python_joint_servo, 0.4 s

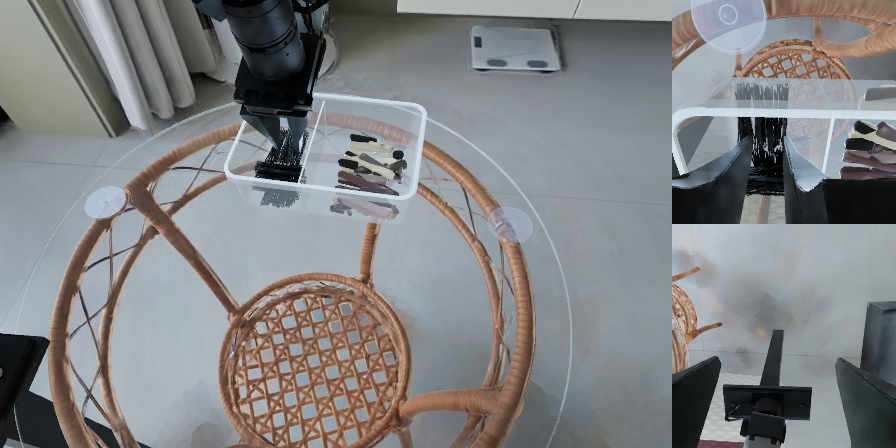R joints -10 85 111 -88 -5 -9, 271 -439 309, 48 1 -88, 1 -100 -1, 87. L joints -49 120 91 -48 -11 -41, 286 87 36, 29 -4 -96, -12 -99 0, 22. Camera -97 -22 425, 56 9 -82, 9 -99 -4
right.servo_j([-0.179, 1.478, 1.936, -1.534, -0.096, -0.163])
right.gripper.move(0.087)
left.servo_j([-0.855, 2.092, 1.593, -0.845, -0.195, -0.716])
left.gripper.move(0.022)

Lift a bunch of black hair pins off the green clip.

left.servo_j([-0.853, 2.094, 1.598, -0.844, -0.198, -0.717])
